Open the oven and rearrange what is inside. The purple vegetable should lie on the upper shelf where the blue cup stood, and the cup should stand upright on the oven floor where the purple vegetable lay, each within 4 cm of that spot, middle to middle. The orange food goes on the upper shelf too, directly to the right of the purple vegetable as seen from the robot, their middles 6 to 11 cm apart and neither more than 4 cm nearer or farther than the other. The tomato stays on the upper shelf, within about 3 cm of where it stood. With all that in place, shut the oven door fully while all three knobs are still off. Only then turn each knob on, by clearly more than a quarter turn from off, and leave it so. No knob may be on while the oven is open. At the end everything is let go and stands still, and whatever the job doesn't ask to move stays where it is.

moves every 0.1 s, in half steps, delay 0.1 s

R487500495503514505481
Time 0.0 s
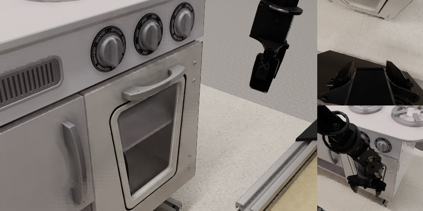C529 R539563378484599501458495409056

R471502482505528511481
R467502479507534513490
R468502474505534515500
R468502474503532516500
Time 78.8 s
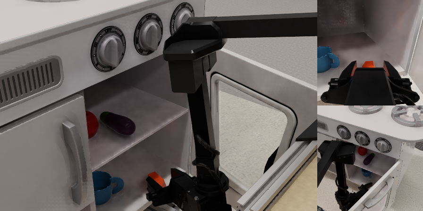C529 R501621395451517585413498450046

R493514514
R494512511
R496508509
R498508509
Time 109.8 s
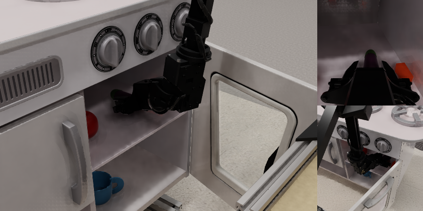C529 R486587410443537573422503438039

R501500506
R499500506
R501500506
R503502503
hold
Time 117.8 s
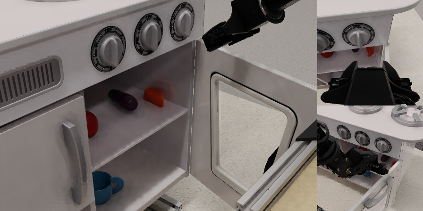C529 R525551392447562557425497434043

R547490520497508495500
R550498522496510493500
R556506520494508491500
R556506522496510493500
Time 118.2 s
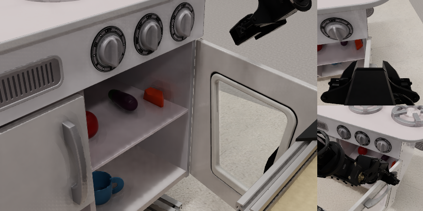C529 R535551395452568555424499436043

R538516514497508495500
R524524509497506497500
R515524505
R507520503
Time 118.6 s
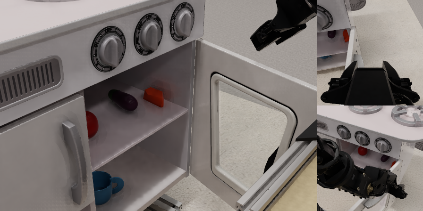C529 R543555397458572555421501438043

R502520498
R499518496
R499516496
R499514496
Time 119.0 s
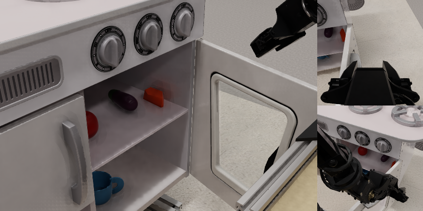C529 R543558398458571557421501439043

R499514494
R499514494
R499514494
R501508496
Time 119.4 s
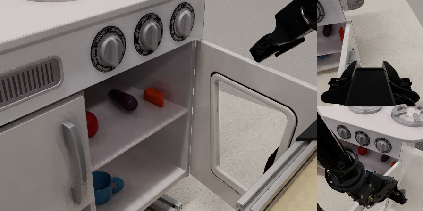C529 R543560398458571557420501440043

R501504496
hold
hold
hold
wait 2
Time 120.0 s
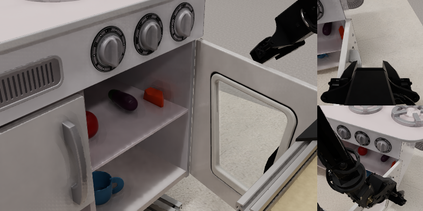C529 R543561398458571557420500440043

hold
R477500480500498500494
R456500460500496500494
R462500465500490500488
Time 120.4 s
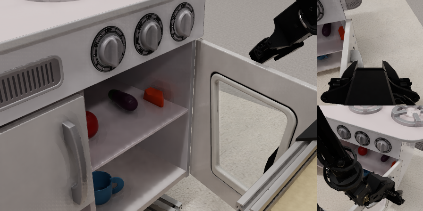C529 R541561395460571558418500443038

R455498465500486500492
R448498460500492500495
R449498464502488500500
R440496462504484501500
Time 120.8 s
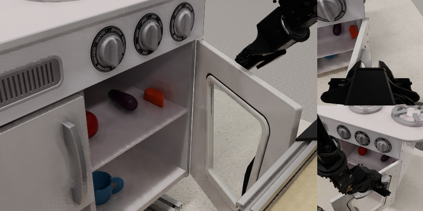C529 R532560389457571556421500439029

R434498461503488503500
R434500461502486502500
R430500462504484501500
R425498465505486505500
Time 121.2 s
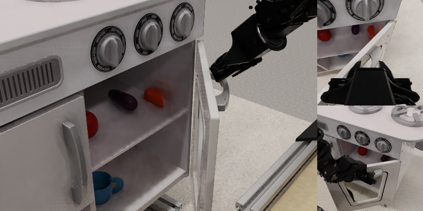C529 R523561382455570555422499437029

R422498464505484505500
R420498464506486507500
R423498466508488508500
R430498470508488508500
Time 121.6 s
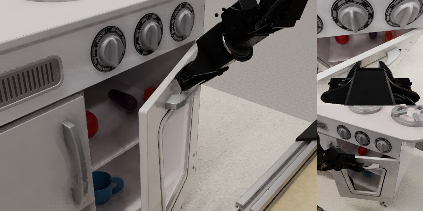C529 R508561375449566554427500432029

R430500468508486510500
R432502470509490512500
R439502473508490510500
R450504476506492509500
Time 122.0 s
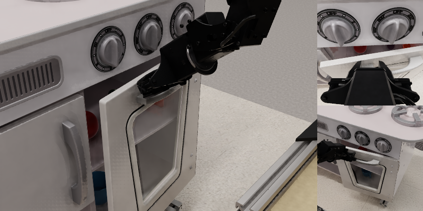C529 R496561370440559554433500426029

R459504482506496509500
R466506485504496507500
R472506486503496505500
R477504489
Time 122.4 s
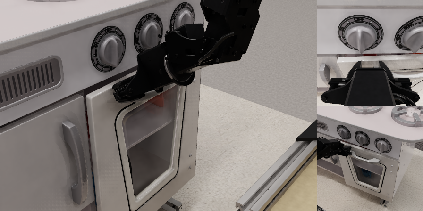C529 R489561368436552556434501425029

R484504491
R487504495498498502500
R485504497499498504500
R485506497501498504500
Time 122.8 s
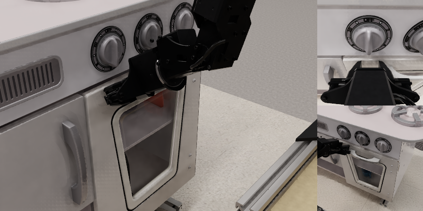C529 R487561368435551556435501424029

R485508497501500504500
R487508497
R487506499499502504500
R489500498
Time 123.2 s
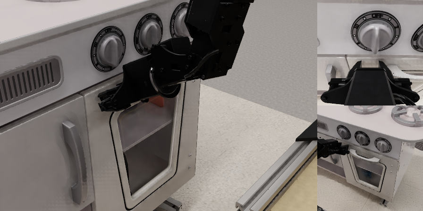C529 R486563367434550556435502424029

R491500498
R491498498
R492498500
R491496498
R494498499
R494498499
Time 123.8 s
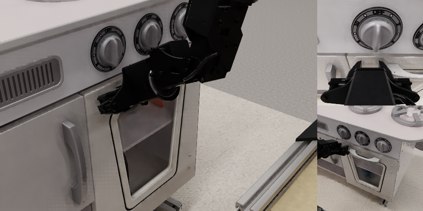C529 R485563366435551556435501424029

R494498499
R496498501
R496498499
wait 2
R514480489505498503526
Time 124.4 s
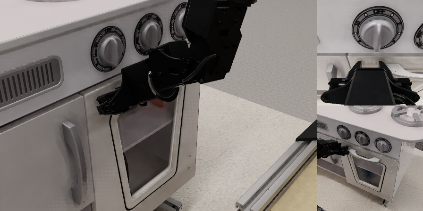C529 R485564366435551556435500424029

R529462481508500508526
R530458487516500517515
R527464494521500522500
R526470496524500523500
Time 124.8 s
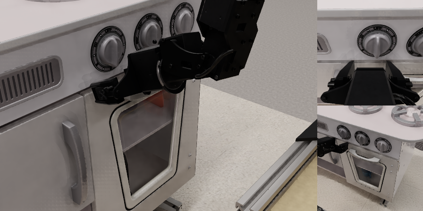C529 R487554365428534561435498424054

R524474499523498522500
R519476504522498518500
R512476510520500518500
R502486510512498510500
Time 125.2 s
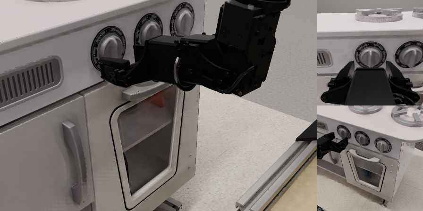C529 R489547366425509566434498425054

R498500511
R496502511
R499502513
R498500509
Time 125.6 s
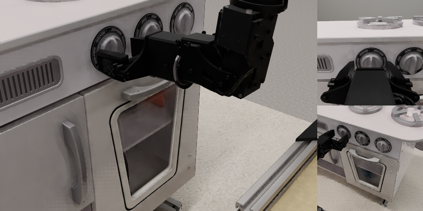C529 R488546366424507564435498424054

R497502507
R498500509
R499502506
R503504503
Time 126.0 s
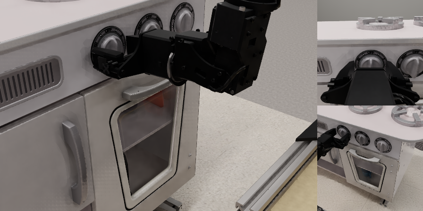C529 R486546368424508565435498424054

R504502501
R504504501
R504504501
R504502501
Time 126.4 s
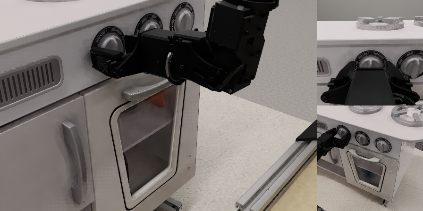C529 R486546368424508564435499424054

R504502499
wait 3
R500500500502500502494
R500500500502500502494
R502502500500502500488
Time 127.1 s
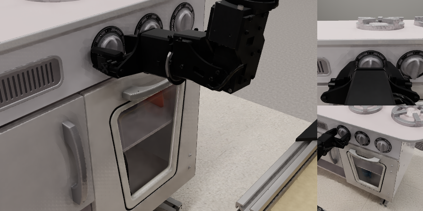C529 R486546368424508564436499424049

R500500500500500500488
R500500500500500500488
R500500500500500500488
R500500500500500500488
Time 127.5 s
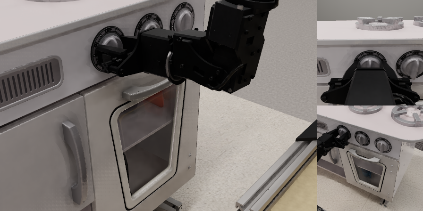C529 R486546368424508564435499424038

R500500500500500500494
R500500500500500500494
R500500500536496469494
R500500500573492439504
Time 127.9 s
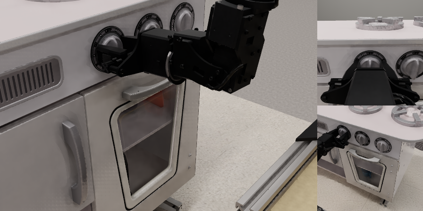C529 R486546368424508564436506423038

R500500500581492431500
R500500500580492433500
R500500500581490431500
R502502500581492431500
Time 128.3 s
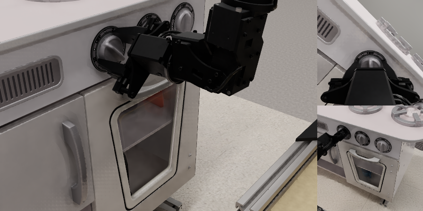C529 R486546368424509564469582451038

R502502500579492431500
R500500502581492431500
R501500504581492433500
R502500502583492432500
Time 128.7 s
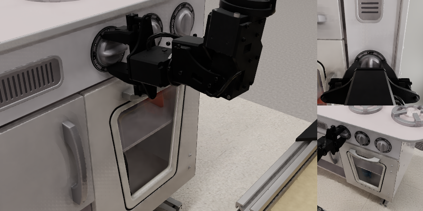C529 R486546368424509564520597510038

R502502502581492431500
R500500502581492431500
R500500502547494463500
R502500502511498494500
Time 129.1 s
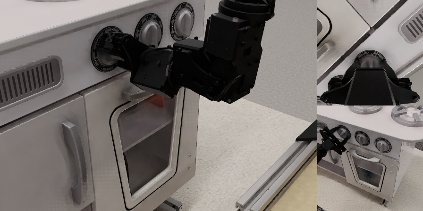C529 R486546368425509565554564554038

hold
hold
hold
R500498498500500502518
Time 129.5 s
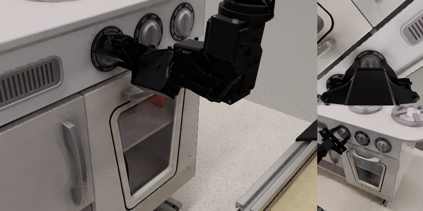C529 R486546368425508565554564555038

R501498496502500500518
R518496488500500500512
R534494478
R542498497488502509500
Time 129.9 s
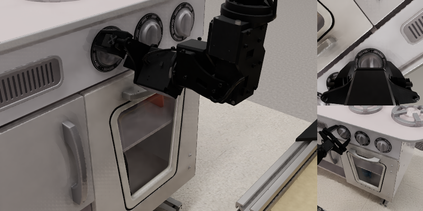C529 R489546367425507565555562556054

R541500518474502520500
R546500541472504523500
R548500551478506519500
R544504550483508514500
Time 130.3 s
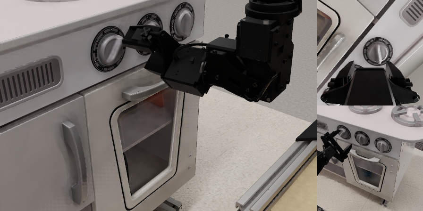C529 R497545372423506564543579544054

R527504529489506506500
R513504512463508527500
R504502501432508554500
R502500502425510561500
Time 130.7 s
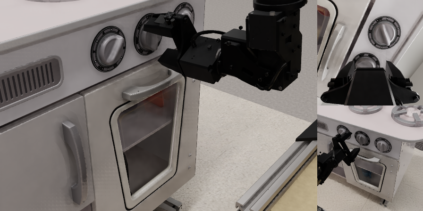C529 R500545376425506566528593524054

R502500502424510564500
R502500502424510564500
R502500502424510562500
R502500500424510562500
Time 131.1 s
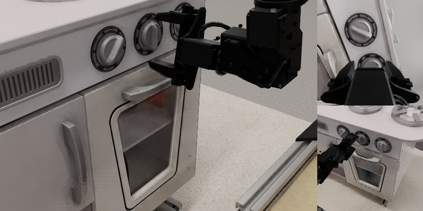C529 R500545376425506565480593469054

R502500502424510564500
R504500501424510564500
R504500501424510564500
R507500515446506545500
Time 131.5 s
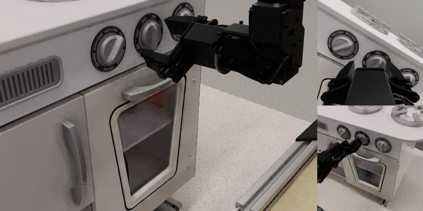C529 R500546376424506565443543430054

R512500526468504523500
R515500531481506515500
R503500522486504511500
R495502515488504509500
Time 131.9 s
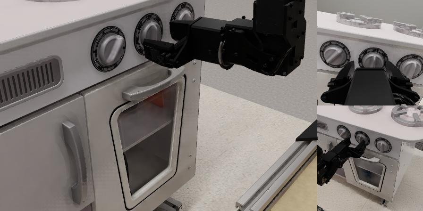C529 R501546379423507564437514423054

R490502512490504508500
R490502512491504506500
R490502510491502506500
R490500510492502508500
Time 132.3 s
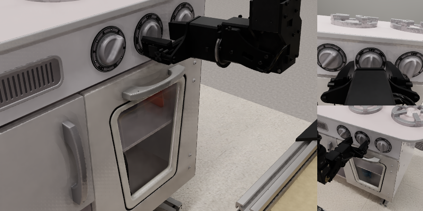C529 R500546381424508564436507423054

R490500510492502508500
R494500510493502506500
R497502507
hold
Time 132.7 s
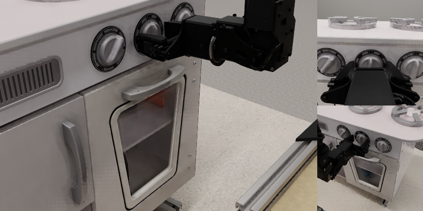C529 R499546382424507564436502423054

hold
hold
R500500502498502500494
R500500502498502500494
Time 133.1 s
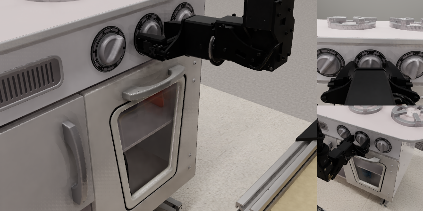C529 R499546382424507564436502423053

R500500500498500500488
R498498500500500500488
R500498502500502500488
R500498500500500500488
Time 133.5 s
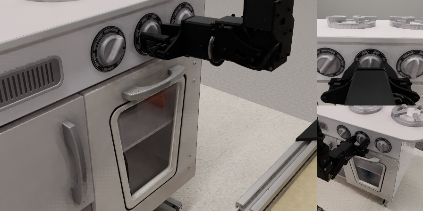C529 R499547382424508564436501423037

R500500500500500500488
R500500500500500500494
R500498500500500500494
R500500500536496469494
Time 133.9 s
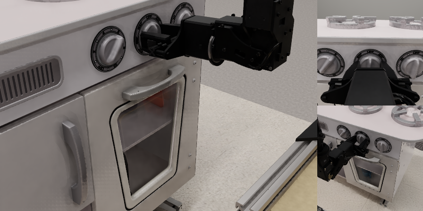C529 R499547382424508564436501423037

R500500500571492439504
R500500498583490431500
R498500498583490431500
R498502500583490429500
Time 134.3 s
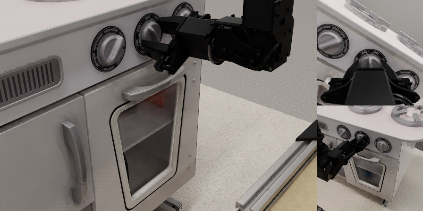C529 R499546383424509564458568440037

R498500502581492431500
R498500500583492431500
R498502500581490433500
R498502502581490433500
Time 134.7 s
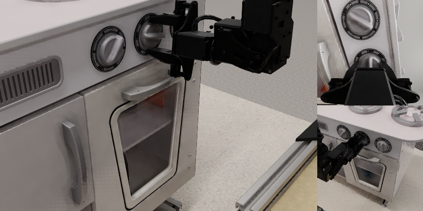C529 R499546383424509565507600494036

R498502502583492431500
R498502500583492431500
R498504500583490431500
R498502500549494461500
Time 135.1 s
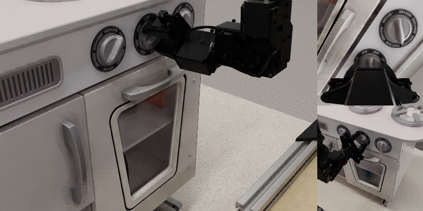C529 R499545382425508565552568552036

R498502500512498491504
hold
hold
hold
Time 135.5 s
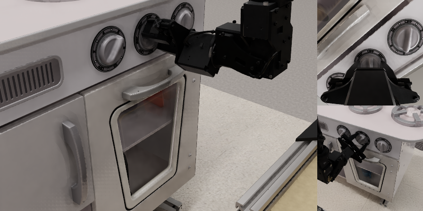C529 R499545382425508565554564555036

R498502500
R498504500
hold
hold
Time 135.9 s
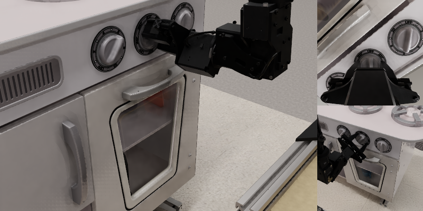C529 R499545382425507565554563556036

hold
hold
R500500498500500500520
R502500498500500500520
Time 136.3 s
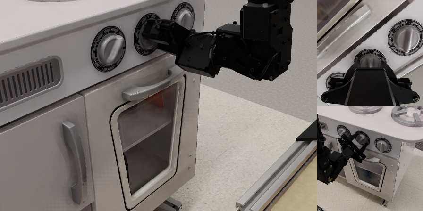C529 R499545382425506565554563556041

R519498485500500498513
R538500475
R546500494486502509500
R548502514472504521500
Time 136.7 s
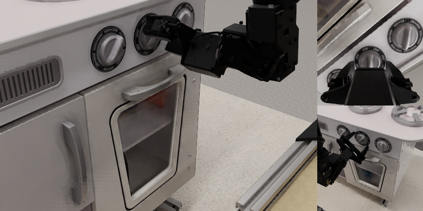C529 R502545381424505565552564556054

R553502535472504521500
R556504549475506516500
R552502550481510516500
R533500528490508510500
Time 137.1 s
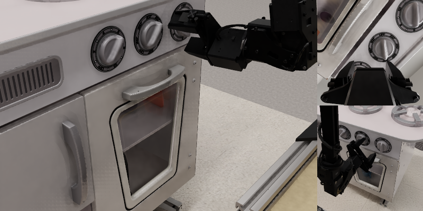C529 R511546389424509564544580541054

R518500506464510532500
R507498496433510560500
R505498493426508565500
R505498493426508565500
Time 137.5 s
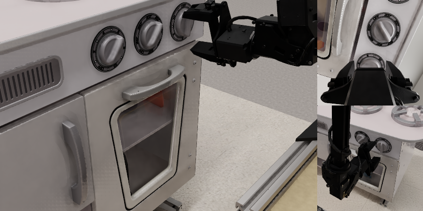C529 R513547391425509566513599502054

R505498495424510564500
R503496495426510563500
R503496495426508563500
R505498495424508564500
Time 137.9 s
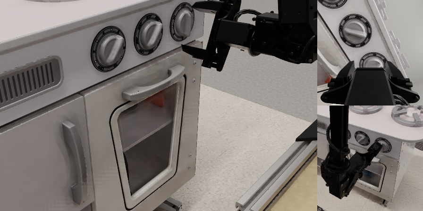C529 R513546391425506566469585457054

R507500496424510562500
R505500495422508562500
R508500508446506543500
R513498524471506525500
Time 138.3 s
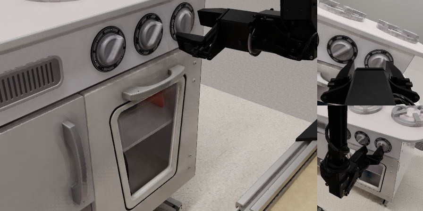C529 R512546390423507564441530426054

R516498527479506517500
R504498520484504512500
R495498513488504509500
R492498508490502508500
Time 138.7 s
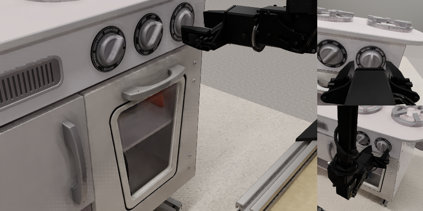C529 R514547395424508564437512424054

R493498506492502508500
R493498508492502508500
R493498508492502508500
R495498505491502506500
